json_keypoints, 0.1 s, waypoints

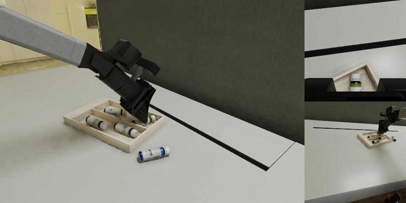R 636 -36 25, 66 -11 -74, -16 -99 0, 20. Camera 308 -485 349, 57 70 -43, 77 -64 -1
{"arm": {"points": [556.1, -23.1, 113.9, 639.0, -16.3, 25.1, 632.5, -56.0, 25.2]}}

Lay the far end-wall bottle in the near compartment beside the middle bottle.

{"arm": {"points": [557.8, -21.9, 131.7, 638.3, -20.3, 41.6, 633.8, -49.2, 41.8]}}
